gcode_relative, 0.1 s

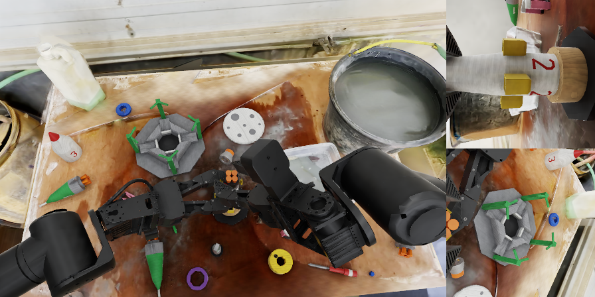R 358 -33 211, 54 47 -70, 66 -75 0, 47. L 357 -40 147, 26 -93 -25, 96 27 0, 34. Camera 155 -5 761, 44 -3 -90, -7 -100 0

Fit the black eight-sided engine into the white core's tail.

T1 G91 G1 X0.0 Y-0.6 Z1.4 A0.0 B-0.2 C-0.1 S48.3
T2 G91 G1 X0.0 Y0.0 Z0.0 A0.0 B0.0 C0.0 S0.0
